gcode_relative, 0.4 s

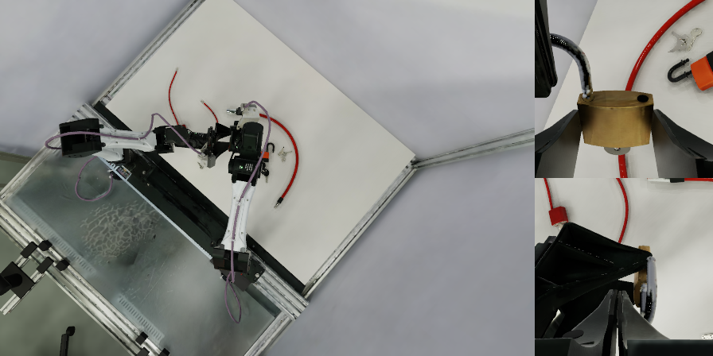R 331 -3 245, 28 69 -66, 69 -63 -36, 0. L 325 5 179, 59 -80 -13, -64 -36 -68, 48. Camera 235 -235 1277, 6 5 -100, 66 -75 0

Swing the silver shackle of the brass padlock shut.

T1 G91 G1 X11.2 Y-18.4 Z-14.3 A-1.7 B-0.7 C-1.3 S0.0
T2 G91 G1 X0.0 Y0.0 Z0.0 A0.0 B0.0 C0.0 S4.8
